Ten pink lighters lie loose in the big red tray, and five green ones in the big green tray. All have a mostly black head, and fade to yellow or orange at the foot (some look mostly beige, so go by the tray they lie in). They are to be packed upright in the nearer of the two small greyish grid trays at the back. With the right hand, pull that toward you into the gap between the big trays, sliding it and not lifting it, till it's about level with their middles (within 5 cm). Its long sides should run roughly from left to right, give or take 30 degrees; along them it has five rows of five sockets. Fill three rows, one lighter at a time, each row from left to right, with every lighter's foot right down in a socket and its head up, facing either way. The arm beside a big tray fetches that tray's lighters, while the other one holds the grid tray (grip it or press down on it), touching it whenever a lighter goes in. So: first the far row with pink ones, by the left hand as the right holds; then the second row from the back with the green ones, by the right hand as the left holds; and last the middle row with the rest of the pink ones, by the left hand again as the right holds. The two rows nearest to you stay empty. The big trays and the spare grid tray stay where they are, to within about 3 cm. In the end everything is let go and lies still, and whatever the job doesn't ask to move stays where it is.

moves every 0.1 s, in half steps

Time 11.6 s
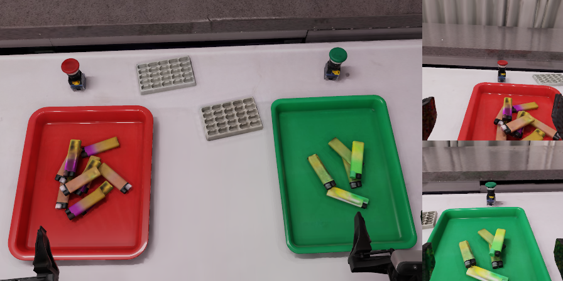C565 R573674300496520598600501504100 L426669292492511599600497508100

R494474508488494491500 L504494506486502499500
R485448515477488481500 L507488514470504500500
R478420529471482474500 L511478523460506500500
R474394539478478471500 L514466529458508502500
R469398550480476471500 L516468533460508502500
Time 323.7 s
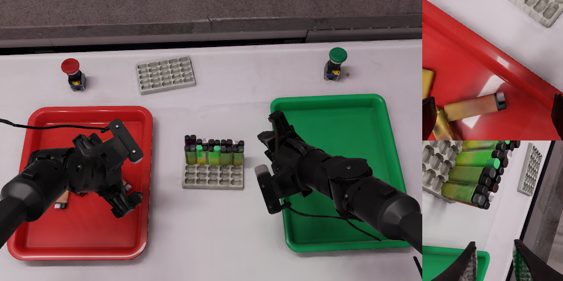C565 R526686336457567561463426556030 L461699326523592531558513419100

R486504501474508539500 L450474499526462495500
R488500505472510543500 L444476497530460494500
R486498505474510539500 L454476504526464495500
R486498505472510543500 L446478503528462492500
R486498507469510546500 L440478501533458488500
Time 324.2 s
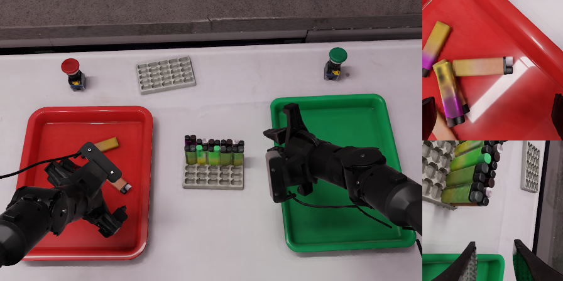C565 R528687338450567555481430569030 L451700318513589544575520437100

R484496505474508541500 L452478507529466488500
R484494505472508543500 L452480507529464486500
R484494505467508546500 L448482505531460482500
R486494507463510552500 L440488499535454478500
R484492507461510556500 L438490501535452478500
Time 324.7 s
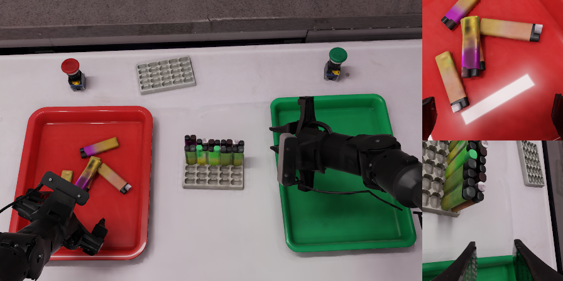C565 R530689340442566548500441581030 L440703310507583556589520459100

R480488503470508544500 L459482516531464482500
R478486501469506546500 L465480522529464480500
R476486501467506546500 L467482522529464478500
R476484501472504543500 L473482525527472479500
R476482501472504545500 L476486529523474479500
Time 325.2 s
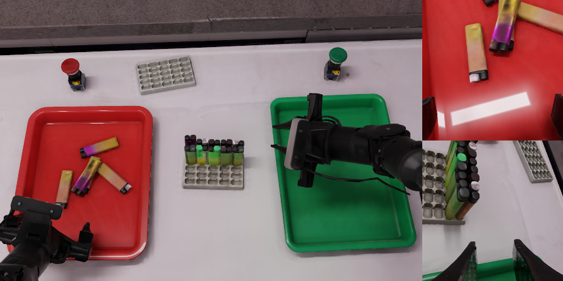C565 R531691342434564540513457589030 L432705306502577563597513482100

R474480499472502545500 L482490535519476477500
R474480499471502547500 L484494535517478477500
R472476498478502539500 L492490534517484483500
R472476498474502543500 L498484534517492489500
R472476498467502548500 L500480534514496493500
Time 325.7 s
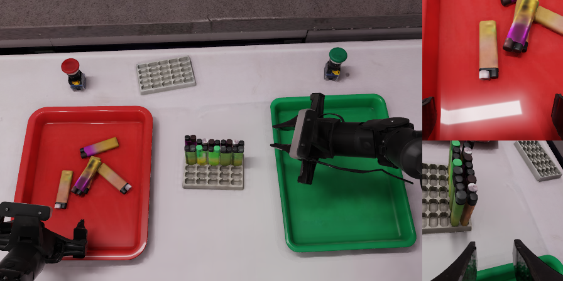C565 R531693343428560533520473594030 L430707306501576566600506492100

R468478498465500550500 L500480532514496493500
R466478496467498546500 L500480532514496495500
R464478494470494542500 L500480532514498495500
R466476492476494539500 L500482530512498497500
R471472488484494531500 L501484524510498497500
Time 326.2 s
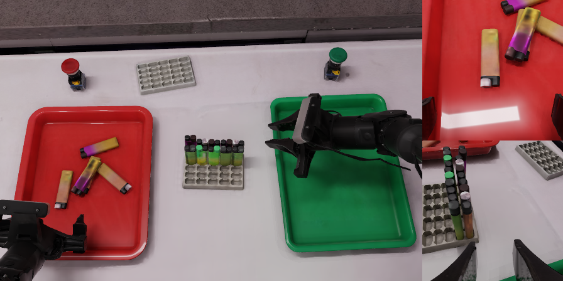C565 R529696344420555525526493596030 L430706309502573568600504493100

R475468485491494528500 L501488516506500498500
R477464485495494524500 L502492508
R477464485495494524500 L500496504
R477464485495494524500
R479466487495494522500
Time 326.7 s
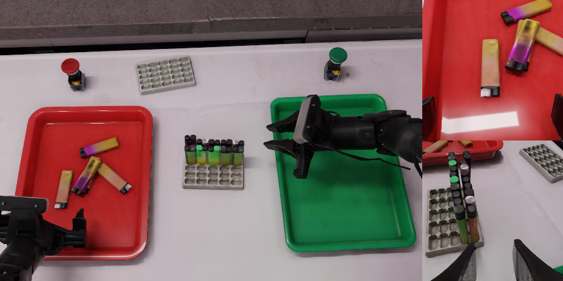C565 R528695343418552523524496597030 L430705310502572570600503494100

R482472491497496518500
R486478493497498514500
R490484497499498510500
R494488500500500508500
R496492502
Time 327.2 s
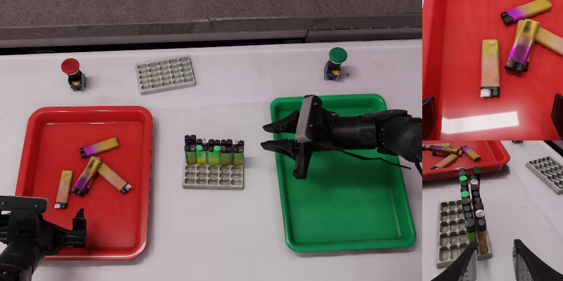C565 R526692342414547520522499598030 L430705311502571570600503494100

R498496504
hold
hold
hold
hold
R492518500502496496540 L500502502500500500493
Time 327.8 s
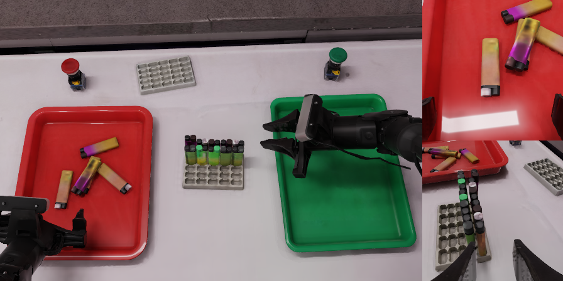C565 R526692342414546521523499597037 L430705310502572570600503494099

R482534499504492492540 L500502506502500500493
R476548499507490490540 L500504508502500502486
R472552498509490488537 L501506510502500502486
R472554500511488489524 L501504512502500502486
R474552501511488487509 L501504514504500500486
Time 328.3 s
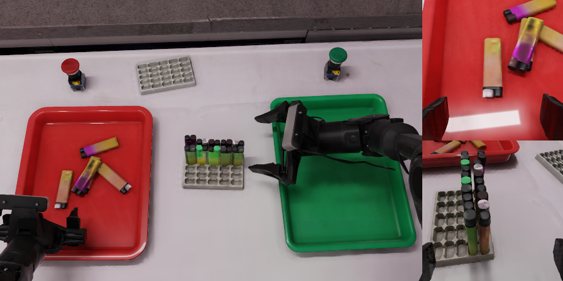C565 R522701342415550517516495599099 L429706311501572569600504495077

R474552501511488487500 L501504514504502500486
R474552499511486487500 L503504514504502500486
R482540499509490490500 L503504514504502502486
R490526499506494492500 L501506514504502502486
R496516500504498496500 L501514520504502504486
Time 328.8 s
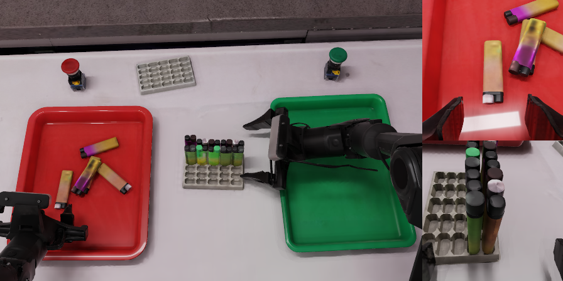C565 R518709342417553514510490599099 L429707313501572570600504494051

R498514500 L501518526506502506486
R500510498 L501512522506500506486
R500508496 L501512520506500506487
R500508496 L501512518504500504492
R498510496 L501514518
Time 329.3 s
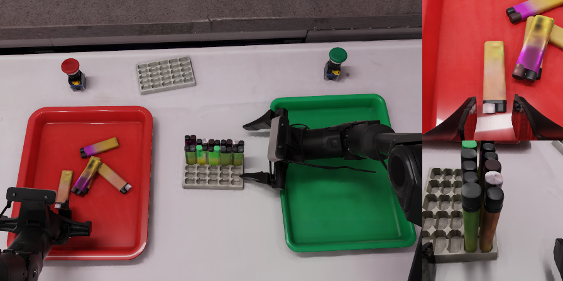C565 R518711343416553515511489599099 L429711316499572570600507494031

R498508494 L501508514
R500510494502496496500 L501506510502502504500
R500512494502496496500 L501508510
R500514494502496494500 L501510512
R500514492502496494500 L501512512502502504500
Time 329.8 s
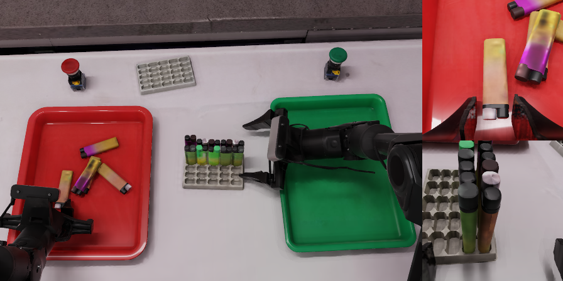C565 R518711343416552515511489599100 L429714318498573569599508494031

R500514492502496494500 L501506510
R502514492502496494500 L502504504
R502514492502496494500 L502504498
R502514492502496494500 L502504496
R502514492500496494500 L502504496
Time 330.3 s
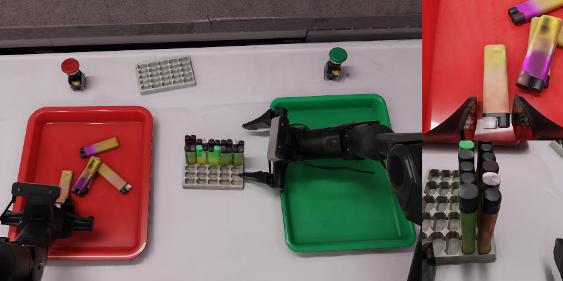C565 R518711343416552515511488599100 L429714320498571570599509494031

R502514492500496494500 L502504496
R502514494500496494500 L502504496
R502512494500496494500 L502504496
R502512494 L500504496
R502512496 L500504496
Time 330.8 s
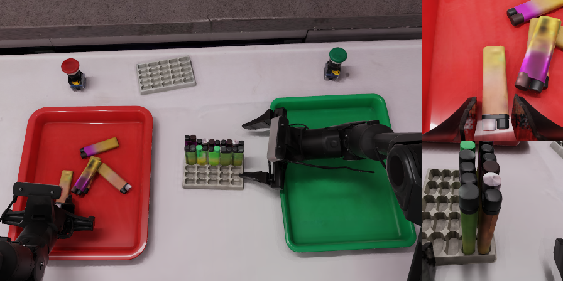C565 R518711343416552515510488599100 L429714320498571571599510493031

R502510496 L500504496
R502510496 L500504496
R502510496 L500504496
R502510496 L500504496
R502510496 L500502496
R502510496 L500502496
R502510496 L500502496
R504510496 L500504496
R502510496 L500506496
R502510496 L500506496
R502510496 L500506496
R504512496 L500506496
R502510496 L500506496
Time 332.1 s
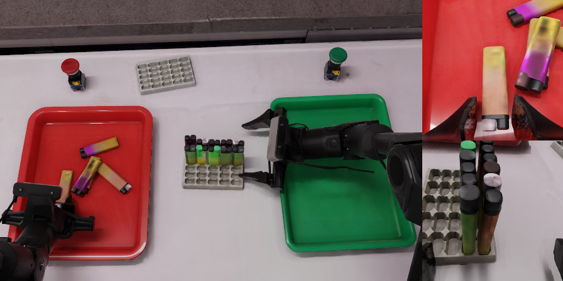C565 R517711343416552515510488599100 L429714320498570571599510493031

R502510496 L500506496
R504512496 L500506496
R502510496 L500506496
R504510496 L500506496
R502510496 L500506496
R502510496 L500506496
R504510496 L500506496
R504512496 L500506496
R502510496 L500506496
R502510496 L500506496496500500493
R504510496 L500506496496500500493
R504512496 L498506496496500500486
R502512496 L498504496496498500486
R502510496 L496504498496498500487
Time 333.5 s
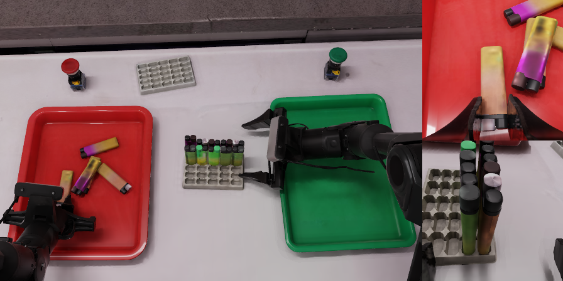C565 R517711343416552515510488599100 L430714320498570571599510492022

R504510496 L496504498496498500493
R502512496 L496504498498498500493
R504512496 L498496498498500500493
R502510496 L498488498
R504510496 L498480498
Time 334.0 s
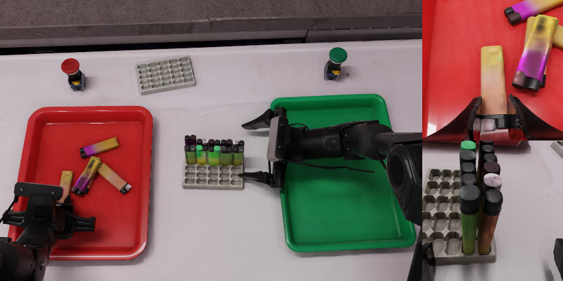C565 R517711343416552515510488599100 L430714319498572570599510493022

R504510496 L498474498
R502510496 L518438507514508501490
R504512496 L537404518530516500490
R504512496 L547402525534530508490
R502510496 L547416525527538517490
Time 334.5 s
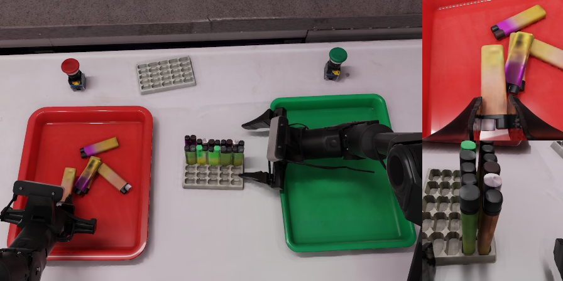C565 R517711343416552515510488599100 L434706318503569572598512485022

R504510496 L543434522521542525490
R504512496 L543438524518544529490
R504512496 L544436530520544529490
R502510496 L546434531521544527490
R504510496 L546436531521544527490
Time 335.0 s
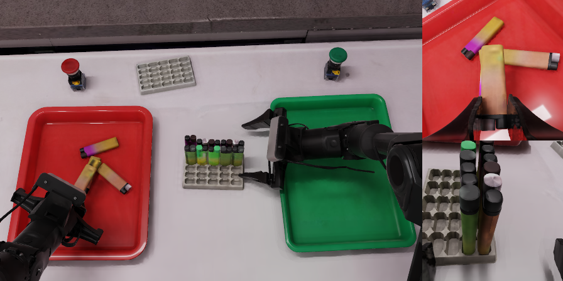C565 R517711343416552515510488599100 L440701318510569571587529460022

R504510496 L549436529521544527490
R504510496 L549438529520544529490
R504510496 L551438529521544527490
R504510496 L551438527521542527490
R504512496 L553438527523542527490
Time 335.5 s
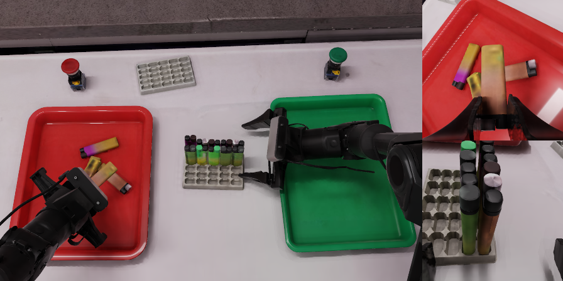C565 R517711343416552515510488599100 L447696320517571569563545437022

R504510496 L553440525523542527490
R504510496 L553440525523542527490
R504510496 L555440525521540525490
R504512496 L555440525521542527490
R504512496 L557442523521542527490
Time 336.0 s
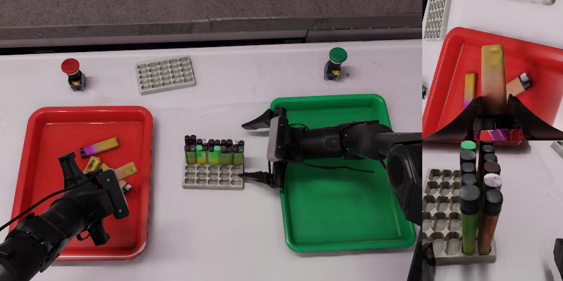C565 R517711343416552515510488599100 L456691321521573565528560425022

R504510496 L557444523521542527490
R504510496 L557446521521540527490
R504510496 L557450519519540527490
R504510496 L555454519519540527490
R504510496 L555456519517540527490
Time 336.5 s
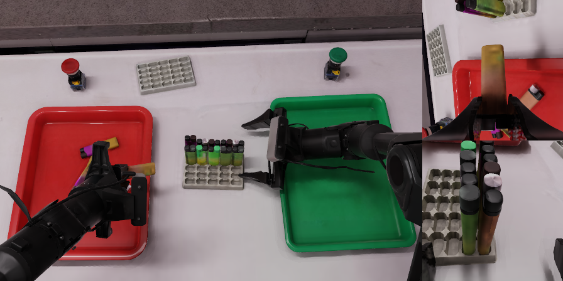C565 R517711343416552515510488599100 L465687323523574563492566426022

R504510496 L557458517517540527490
R504510496 L557458517517540527490
R504512496 L555460515517538527490
R504510496 L555460517516538529490
R504510496 L553460517518538529490
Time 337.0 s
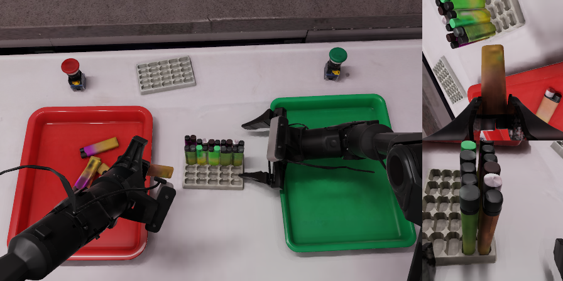C565 R517711343416552515510488599100 L474685324522577560458563435022

R504510496 L553460517518538531490
R504512496 L549460515518536531490
R504512496 L549460515518536531490
R504510496 L547462515520536531490
R504510496 L545464514520536533490
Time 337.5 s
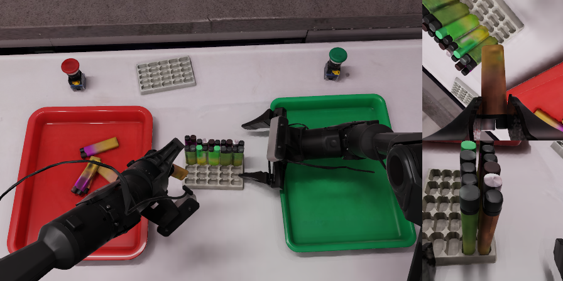C565 R517711343416552515510488599100 L482684326518579559429552452022

R504510496 L543464514520534533490
R504510496 L541464514520532535490
R504510496 L537464516520532535490
R504510496 L535464516520530537490
R504510496 L531466516522530537490
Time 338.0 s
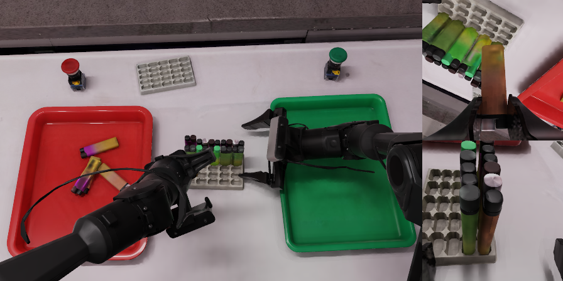C565 R517711343416552515510488599100 L489685327511579561409532474022

R504512496 L529466516522528539490
R504510496 L525466517522528539490
R504510496 L521464517522526539490
R504510496 L517464517522524541490
R504512496 L513464519524522541490
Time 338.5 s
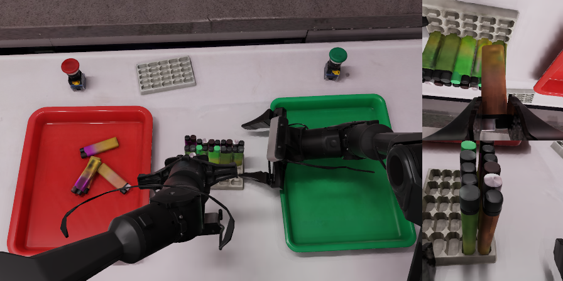C565 R517711343416552515510488599100 L495687328502576564400507495022

R504510496 L507460516520516529490
R504510496 L503462518519510521490
R504510496 L501462520517508519490
R504510496 L501464522517508521490
R504510496 L501464522517506521490
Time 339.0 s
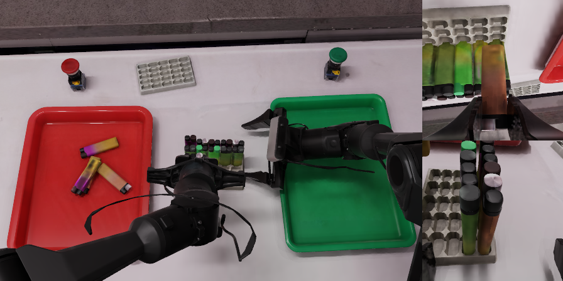C565 R517711343416552515510488599100 L497689329496574567401490504022

R504512496 L497458520515504513490
R504510496 L495452516516502507490
R504510496 L493450514514500503490
R504510496 L493448514514498501490
R504510496 L493450514514498501490
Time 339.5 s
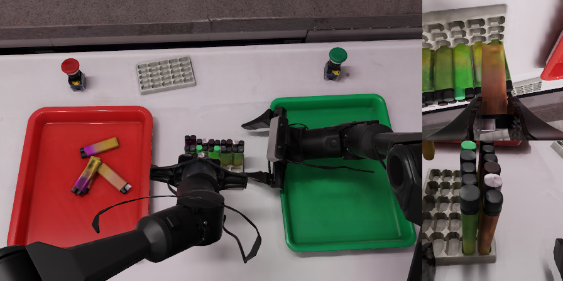C565 R517711343416552515510488599100 L497690330494573568401486506022

R504512496 L493450514514498501490
R504510496 L495454510512498501490
R504510496 L498464506508498498490
R504510496 L500478504
R504510496 L500492502
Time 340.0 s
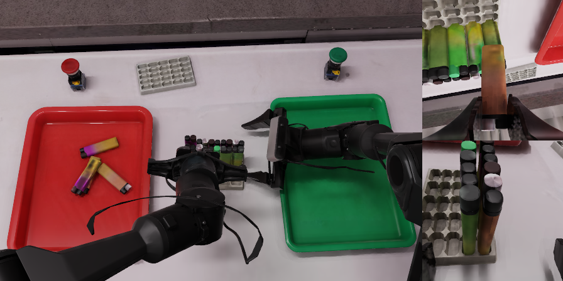C565 R517711343416552515510488599100 L496684331493570571401486505022

R504510496
R504510496
R504510496
R504512496 L500520506500506500490
R504510496 L499538510502510500490
R504510496 L500538508500510500490
R504510496 L498548506
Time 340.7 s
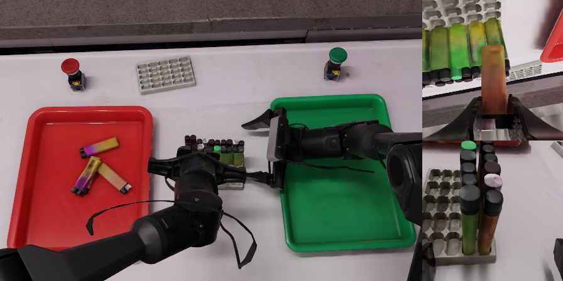C565 R517711343416552515510488599100 L497686333497568573401486509022

R504510496 L498552506
R504512496 L496554504
R504510496 L496550504
R504510496 L494544504
R504510496 L492540504
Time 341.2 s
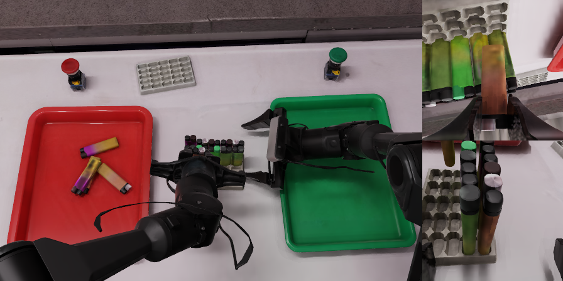C565 R517711343416552515510488599100 L497692334498568573402486510022

R504510496 L490534503
R504510496 L488532505
R504510496 L486532507
R504510496 L484532507
R504510496 L486530505
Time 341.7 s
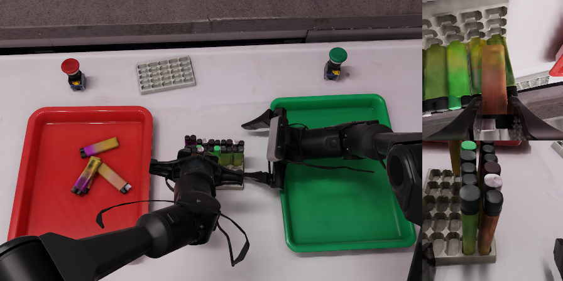C565 R517711343416552515510488599100 L497694335498568573402486510022

R504510496 L488524501
R504510496 L488522499
R504512496 L490520497
R504512496 L488520497
R504510496 L488520497496496502490
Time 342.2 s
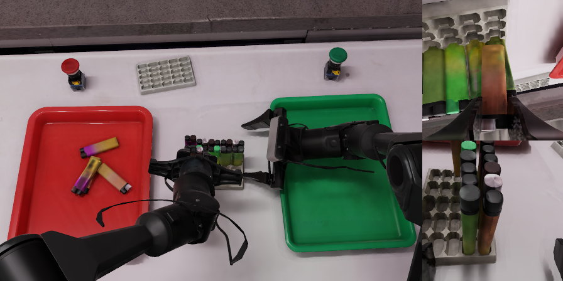C565 R517711343416552515510488599100 L496696336498568573402486510022

R504510496 L490516497
R504512496 L494510498
R504510496 L498504500
R504510496
R504510496
R504512496
R504512496
R504510496
R504510496 L498504498
R504510496 L496508496
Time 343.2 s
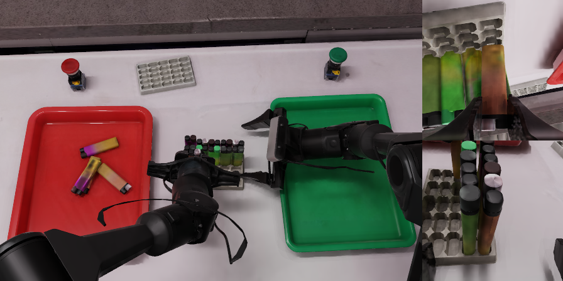C565 R517711343416552515510488599100 L495698335497569572401486509022

R504510496 L496510496
R504512496 L498510498
R504510496 L504508500
R504510496 L508508498
R504512496 L510508499
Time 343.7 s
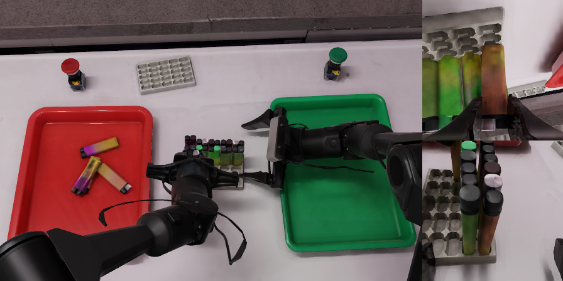C565 R517711343416552515510488599100 L495698335496569572401486508022

R504510496 L514506497
R504510496 L512504499
R504510496 L512504497
R504510496 L508504496
R504512496 L506506496
R504510496 L504508496
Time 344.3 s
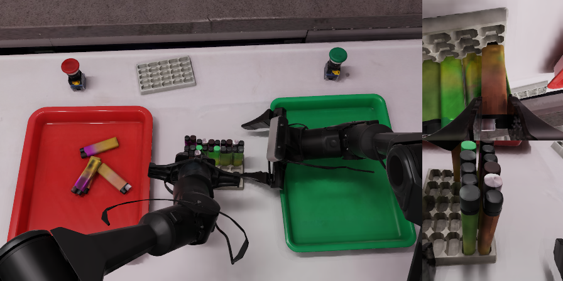C565 R517711343416552515510488599100 L495699335496569572401486508022

R504510496 L502512496
R504510496 L500512498
R504510496 L498514498
R504510496 L498512498
R504510496 L498510498
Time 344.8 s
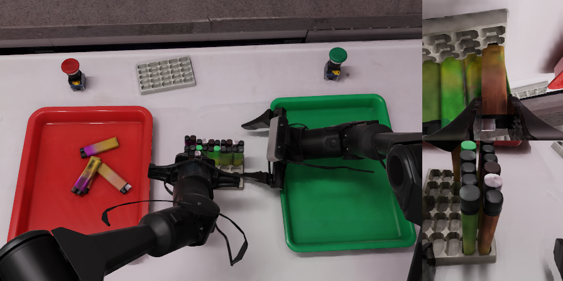C565 R517711343416552515510488599100 L495699335496568573401486508022

R504510496 L498510498
R504512496 L498510498
R504512496 L498508498
R504510496 L498508498
R504510496 L498508498
R504510496 L498508498
R504512496
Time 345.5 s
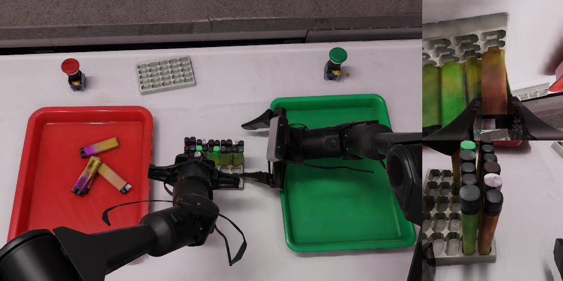C565 R517711343416552515510488599100 L495700335497569572401486509022

R504510496
R504510496
R504512496
R504512496
R504510496
R504510496
R504512498 L500500500500500500514
R504512496 L500500500500500500508
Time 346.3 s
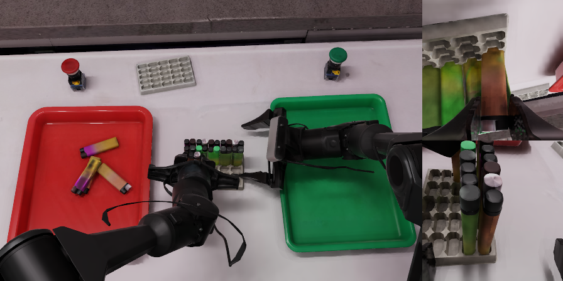C565 R517711343416552515510488599100 L495701335496569572402485509028

R504510496 L500500500500500500505
R504510496 L504492502
R504512496 L504490504
R504510496 L504492504
R504510496 L502482494
R504510496 L501472486
R504510496 L499462476
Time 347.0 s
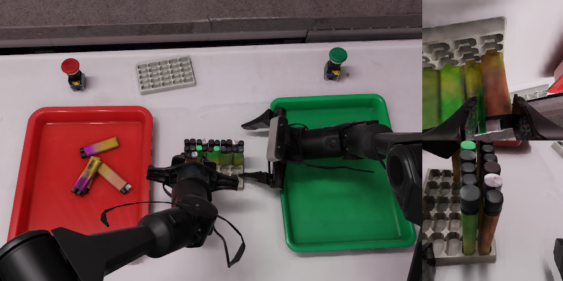C565 R517711343416552515510488599100 L495700334497569572401486510030

R504510496 L498456466
R504510496 L496454456
R504512496 L497454450
R504510496 L490460457499494488500
R504510496 L486468469498490472500
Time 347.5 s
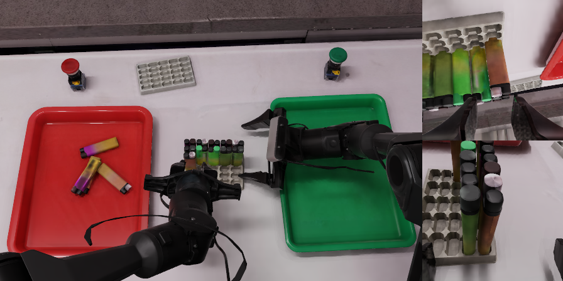C565 R517711343416552515510488599100 L495691327499569572401490508030

R504512496 L479478479496484462500
R504510496 L483486485494482454500
R504510496 L481490489493480452500
R504512496 L478492491493480452500
R504510496 L476494493492478454500
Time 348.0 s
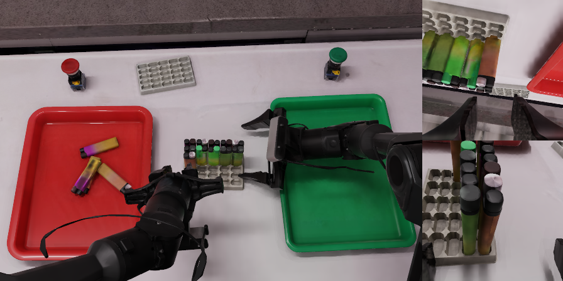C565 R517711343416552515510488599100 L489687324509570571402519493030

R504510496 L474496493490478453500
R504512496 L470498492490476453500
R504510496 L470500492488476453500
R504510496 L468502492488476455500
R504510496 L466504490486476455500
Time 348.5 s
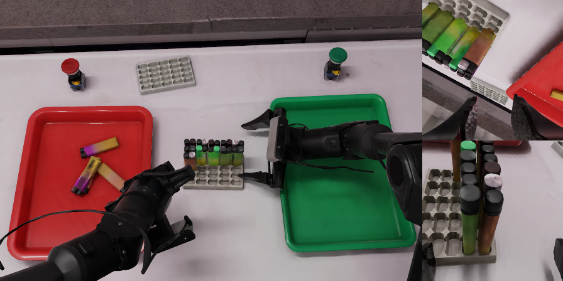C565 R517711343416552515510488599100 L481686323516570570415546474030

R504510496 L466506490486474455500
R504510498 L466508490484472455500
R504510498 L466508490484472455500
R504510496 L464510490484472455500
R504510496 L464512490484472457500
